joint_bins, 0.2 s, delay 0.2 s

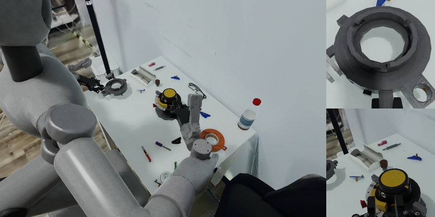R joints 62 86 -92 -105 79 -17 42, 398 -191 246, 42 89 -18, 89 -45 -13, 22. L joints -23 99 95 -123 -56 -23 12, 254 288 59, 67 -39 -63, -50 -87 1, 16. Camera 21 -565 878, 39 49 -78, 78 -63 0

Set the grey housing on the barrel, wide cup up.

119 118 122 121 133 116 109 76 125 128 124 128 110 132 108 0
